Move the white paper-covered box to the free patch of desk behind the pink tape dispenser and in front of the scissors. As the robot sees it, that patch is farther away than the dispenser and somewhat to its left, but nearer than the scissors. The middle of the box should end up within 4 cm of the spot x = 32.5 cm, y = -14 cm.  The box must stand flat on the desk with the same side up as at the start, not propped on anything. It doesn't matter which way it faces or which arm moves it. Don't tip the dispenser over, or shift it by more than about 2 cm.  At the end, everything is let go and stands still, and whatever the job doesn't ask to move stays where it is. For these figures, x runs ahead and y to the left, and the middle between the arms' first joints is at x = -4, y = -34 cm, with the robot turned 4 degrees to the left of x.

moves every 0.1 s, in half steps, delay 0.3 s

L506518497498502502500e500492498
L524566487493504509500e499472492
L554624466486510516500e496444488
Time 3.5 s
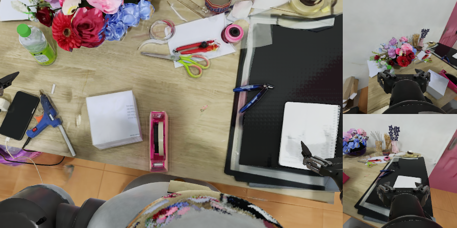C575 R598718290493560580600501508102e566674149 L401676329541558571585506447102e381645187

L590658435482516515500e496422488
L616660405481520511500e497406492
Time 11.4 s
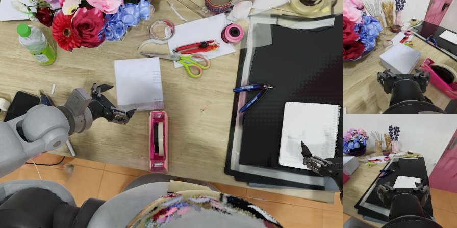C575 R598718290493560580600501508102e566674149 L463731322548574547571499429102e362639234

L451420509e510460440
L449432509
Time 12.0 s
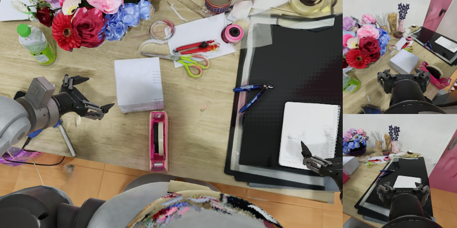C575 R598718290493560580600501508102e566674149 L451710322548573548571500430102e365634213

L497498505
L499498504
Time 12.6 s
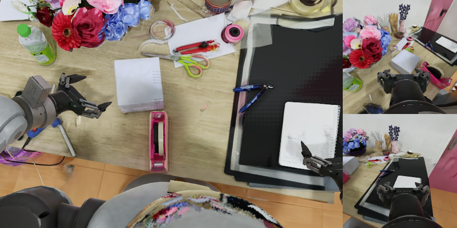C575 R598718290493560580600501508102e566674149 L451710322548574548571500430102e365633212

hold
hold
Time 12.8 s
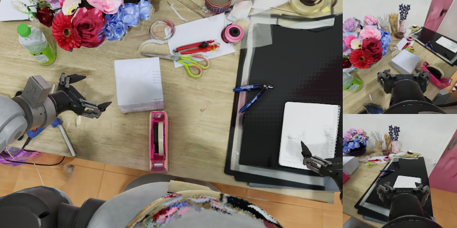C575 R598718290493560580600501508102e566674149 L451710322548574548571500430102e365633212

hold
hold
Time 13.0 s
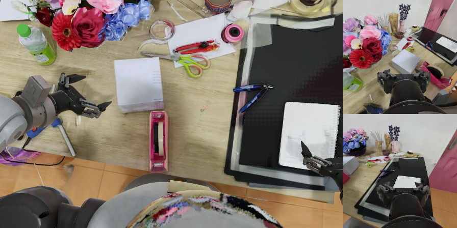C575 R598718290493560580600501508102e566674149 L451710322548574548571500430102e365633212

hold
hold
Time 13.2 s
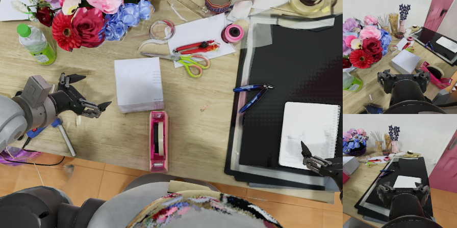C575 R598718290493560580600501508102e566674149 L451710322548574548571500430102e365633212

hold
hold
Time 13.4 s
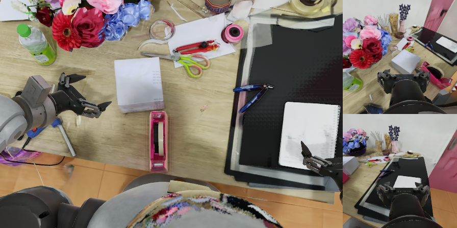C575 R598718290493560580600501508102e566674149 L451710322548574548571500430102e365633212

hold
hold
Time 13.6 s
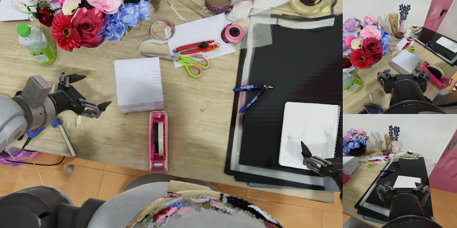C575 R598718290493560580600501508102e566674149 L451710322548574548571500430102e365633212

done
